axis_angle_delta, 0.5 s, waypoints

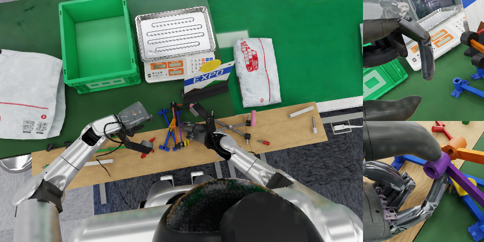R 345 -16 74, 3 100 0, 39 -1 -92, 17, tips 64 142 99, 66 141 131, 26 100 80, 23 99 84, 8 124 87. L 358 129 127, 10 -25 -96, -53 81 -26, 18, tips 38 -135 107, 22 -134 144, -11 -109 87, -17 -111 85, -26 -133 88. Camera 155 10 1008, 22 -3 -98, -13 -99 0

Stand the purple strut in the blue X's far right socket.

right position: 0.0 0.6 0.0; rotation: -0.02 -0.02 -1.00 3.8; gripper: 0.0; thumb: 0.0 0.0 0.0; index: 0.0 0.0 0.0
left position: 0.0 0.0 0.0; gripper: 2.2; thumb: 0.0 0.0 0.0; index: 0.0 0.1 0.0
